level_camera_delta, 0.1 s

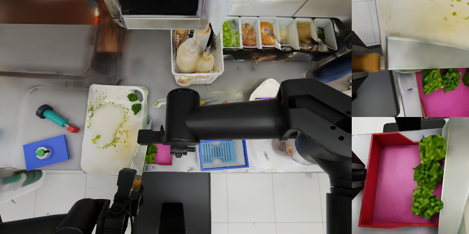R 19 674 -31, 2 97 -26, 3 26 97, 18. L -144 679 -174, 4 98 21, 99 0 -17, 29. Camera 707, 1 99 14, 100 -1 0

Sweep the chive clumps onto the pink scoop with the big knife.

R500500500500500500482 L507500500500500500491
